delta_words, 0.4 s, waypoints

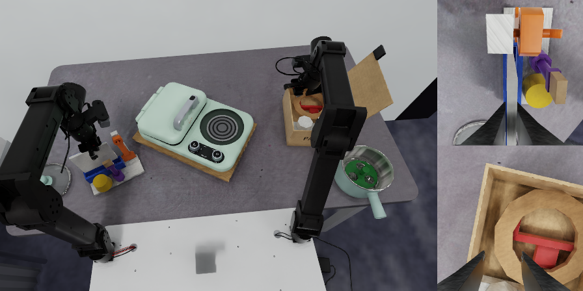R 292 723 624, -3 97 24, 99 -1 14, 34. L -393 703 397, -1 100 2, 49 2 -87, 9. Camera 865, -1 87 50, 100 1 0

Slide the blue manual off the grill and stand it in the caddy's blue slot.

R right 0 tipaway 0 open 1 L right 2 down 10 near 7 tipnear 3 tipright 1 close 9
